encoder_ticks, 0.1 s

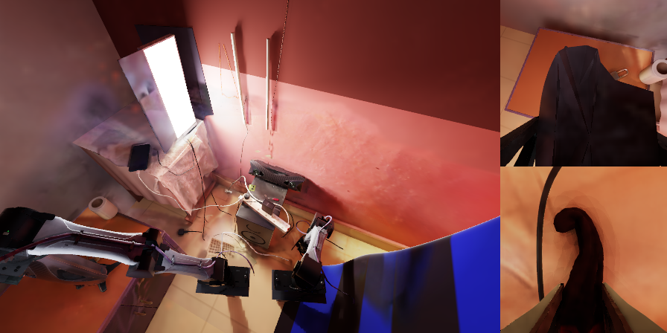R joints -29 204 100 29 3 11, 273 -311 40, 19 -17 -97, -64 -76 0, 33. L joints 95 126 166 -90 2 6, -37 629 863, -2 63 -78, 100 -2 -3, 76. Camera -118 50 1394, 62 3 -79, 7 -100 2
1718,4374,3183,2382,2080,2174,33,3129,3487,3934,1020,2076,2117,76

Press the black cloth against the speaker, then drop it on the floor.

1712,4389,3186,2377,2079,2164,29,3133,3505,3929,1013,2094,2123,35
